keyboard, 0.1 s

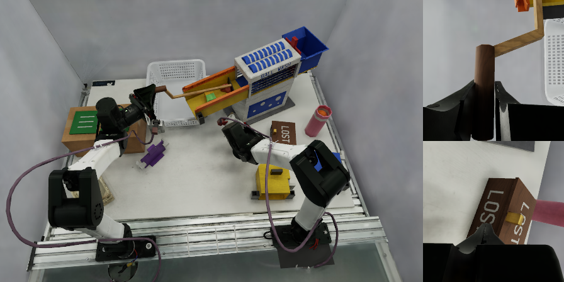R 182 849 525, 34 51 79, 57 -78 26, 0. L -208 654 593, 74 1 67, -5 100 3, 20. Camera 932, -1 86 51, 100 1 0

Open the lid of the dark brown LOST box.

R> a3 f4 w6 l4 L> x20
